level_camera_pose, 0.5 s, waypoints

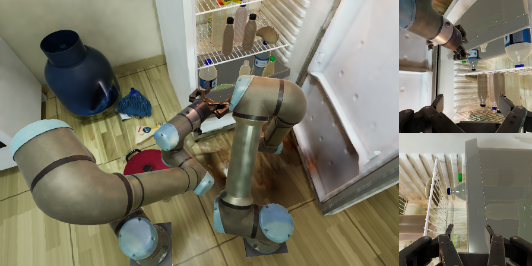R 221 844 809, 17 2 99, -1 100 -2, 52. L 63 668 595, 59 21 78, -80 0 60, 87. Camera 1187, -2 85 53, 100 2 0
R555711452517502599499600498052 L516667399559521578420500560087

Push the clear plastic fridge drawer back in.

R555713452518501598499600499088 L516667399559521578420500560088
